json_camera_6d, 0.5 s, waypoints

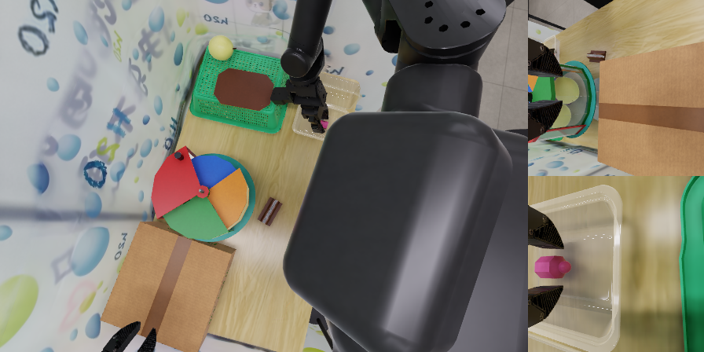R 210 -187 991, 40 26 88, 29 -95 15, 43. L -242 314 551, 25 -38 89, -93 -34 12, 27. Camera 973, 0 -16 -99
{"right": {"position": [0.210, -0.187, 0.991], "rotation": [-0.870, -0.192, 0.454, 0.287, -0.946, 0.152], "gripper": 0.043}, "left": {"position": [-0.242, 0.314, 0.551], "rotation": [-0.255, 0.860, 0.442, -0.934, -0.337, 0.117], "gripper": 0.027}}

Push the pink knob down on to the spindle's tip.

{"right": {"position": [0.211, -0.188, 0.988], "rotation": [-0.869, -0.190, 0.457, 0.286, -0.946, 0.151], "gripper": 0.000}, "left": {"position": [-0.242, 0.314, 0.550], "rotation": [-0.254, 0.860, 0.442, -0.934, -0.336, 0.117], "gripper": 0.028}}
